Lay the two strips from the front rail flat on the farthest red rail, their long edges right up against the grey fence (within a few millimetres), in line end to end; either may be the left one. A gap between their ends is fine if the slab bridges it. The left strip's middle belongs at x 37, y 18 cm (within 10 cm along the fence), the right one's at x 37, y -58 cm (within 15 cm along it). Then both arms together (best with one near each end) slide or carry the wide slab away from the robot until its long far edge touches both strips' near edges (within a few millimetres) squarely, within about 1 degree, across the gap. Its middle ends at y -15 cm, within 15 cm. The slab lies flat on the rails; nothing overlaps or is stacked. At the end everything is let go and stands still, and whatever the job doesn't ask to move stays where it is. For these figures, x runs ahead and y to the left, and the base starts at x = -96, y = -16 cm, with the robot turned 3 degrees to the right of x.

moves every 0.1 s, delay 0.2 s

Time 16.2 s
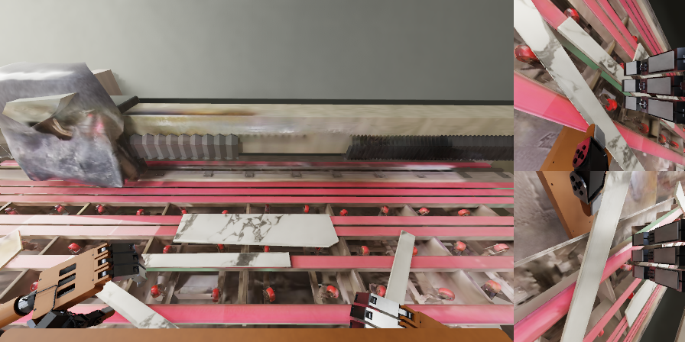C539 R586673264497600505519506402089e647596184 L389663294499600497520504598069e386640222 E500539

R480500513
R483500513
R486500512
R492494506
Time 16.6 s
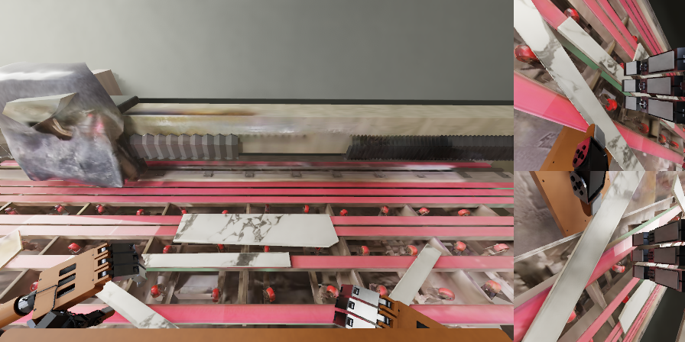C539 R576673269497600505519505402089e645600185 L389663294499600497520504598069e386640222 E500539

R497487500
R510485503499500499495
R521485507498500499495
R534492515498500499500
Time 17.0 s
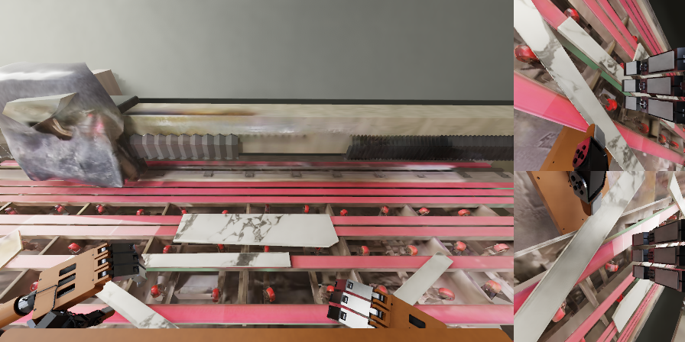C539 R572670272497600506519506402089e644601185 L389663294499600497520504598069e386640222 E500539

R543498520497500498500
R546499523498500498494
R545498522498500498495
R545499522497500498500
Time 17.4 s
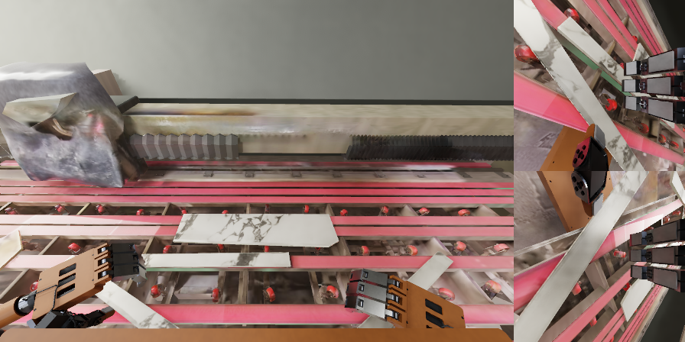C539 R588667278499600501519501402080e653597191 L389663294499600497520504598069e386640222 E500539

R545499522497500498500
R536499518498500499496
R526499513e504506514
R513500507
